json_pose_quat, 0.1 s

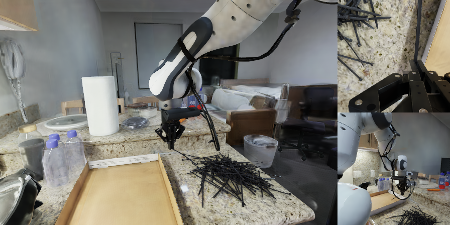R 590 118 116, 3 0 -100, 1 100 0, 6. Camera 21 402 426, 87 -43 -25, -44 -90 -2
{"arm": {"position": [0.590, 0.118, 0.116], "rotation": [0.014, 0.003, 1.000, -0.002], "gripper": 0.006}}

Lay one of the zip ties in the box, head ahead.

{"arm": {"position": [0.596, 0.159, 0.114], "rotation": [0.029, 0.017, 0.999, -0.001], "gripper": 0.000}}
